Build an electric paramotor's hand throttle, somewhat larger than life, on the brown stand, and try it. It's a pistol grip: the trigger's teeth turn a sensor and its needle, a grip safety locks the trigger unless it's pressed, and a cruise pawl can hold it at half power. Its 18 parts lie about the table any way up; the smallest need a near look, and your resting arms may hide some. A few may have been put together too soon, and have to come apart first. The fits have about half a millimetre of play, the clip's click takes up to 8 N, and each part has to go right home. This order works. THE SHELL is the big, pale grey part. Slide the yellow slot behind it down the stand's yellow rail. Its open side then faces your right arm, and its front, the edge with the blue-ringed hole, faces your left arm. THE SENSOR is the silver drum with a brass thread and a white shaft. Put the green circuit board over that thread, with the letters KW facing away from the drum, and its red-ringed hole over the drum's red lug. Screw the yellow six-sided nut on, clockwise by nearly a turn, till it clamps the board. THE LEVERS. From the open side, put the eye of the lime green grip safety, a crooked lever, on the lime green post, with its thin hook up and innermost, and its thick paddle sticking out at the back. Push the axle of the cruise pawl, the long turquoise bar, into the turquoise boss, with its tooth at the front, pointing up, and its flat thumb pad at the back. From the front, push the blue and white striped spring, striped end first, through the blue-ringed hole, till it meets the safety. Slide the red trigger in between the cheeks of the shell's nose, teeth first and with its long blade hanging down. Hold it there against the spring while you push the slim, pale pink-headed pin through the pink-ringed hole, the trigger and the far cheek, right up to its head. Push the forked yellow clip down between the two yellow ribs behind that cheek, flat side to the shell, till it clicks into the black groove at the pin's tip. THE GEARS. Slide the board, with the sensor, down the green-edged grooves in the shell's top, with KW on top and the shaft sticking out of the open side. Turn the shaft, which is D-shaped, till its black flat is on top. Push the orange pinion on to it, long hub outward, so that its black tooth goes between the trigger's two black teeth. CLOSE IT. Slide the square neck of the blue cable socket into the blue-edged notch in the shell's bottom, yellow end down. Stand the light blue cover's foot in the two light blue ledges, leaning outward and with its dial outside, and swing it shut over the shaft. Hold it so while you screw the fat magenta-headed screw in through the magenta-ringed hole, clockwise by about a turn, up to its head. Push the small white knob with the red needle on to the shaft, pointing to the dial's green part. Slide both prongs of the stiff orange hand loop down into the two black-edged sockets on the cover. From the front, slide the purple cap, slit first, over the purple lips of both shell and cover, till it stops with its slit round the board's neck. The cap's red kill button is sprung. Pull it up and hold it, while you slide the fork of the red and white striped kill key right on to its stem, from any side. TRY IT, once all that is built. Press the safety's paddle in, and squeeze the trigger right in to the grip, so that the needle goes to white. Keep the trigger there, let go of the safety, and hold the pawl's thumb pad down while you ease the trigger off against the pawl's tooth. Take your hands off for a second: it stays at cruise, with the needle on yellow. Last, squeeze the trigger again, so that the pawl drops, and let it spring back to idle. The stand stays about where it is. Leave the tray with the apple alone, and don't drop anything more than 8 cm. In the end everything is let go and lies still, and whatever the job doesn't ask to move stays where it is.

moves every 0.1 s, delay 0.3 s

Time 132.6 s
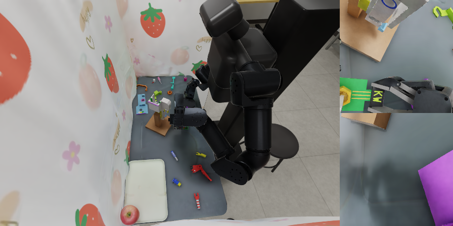C556 R526721392482574435598516492038e590659489 L510702374492588548600508503024e577652297

R495479498504486514490 L480484489516489501500
R496478498504486513490 L479485489516490501500
R495478497504486513490 L479485489516490500500
R495478497504486513490e486498509 L479484489516489500500
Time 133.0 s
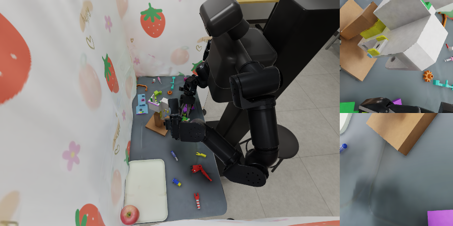C556 R525714392481575437593534513038e583658495 L502695371483574565598507518024e585652298

R495478497503486514490e486498509 L479484489516490501500
R495479498503486513490 L488491493509494501500
R495479499504486513490 L496499496502498500500
R493478498504486514490
